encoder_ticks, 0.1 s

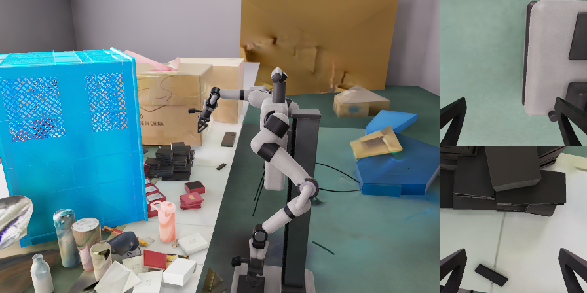R joints -13 81 2 -106 61 66 -22, 502 -455 235, 40 8 -92, 21 -98 1, 89. L joints 55 33 12 -107 12 44 -8, 95 305 -226, 8 0 -100, 0 -100 0, 89. Torso joints 641. Base. Camera 38 1608 891, 15 -93 -34, -99 -16 0
1897,2966,2074,840,2743,2797,1802,89,2670,2421,2180,828,2182,2543,1953,89,641,0,0,2048

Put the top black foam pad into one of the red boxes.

1897,2966,2074,840,2743,2797,1802,89,2670,2421,2180,828,2182,2543,1953,89,641,9,5,2048
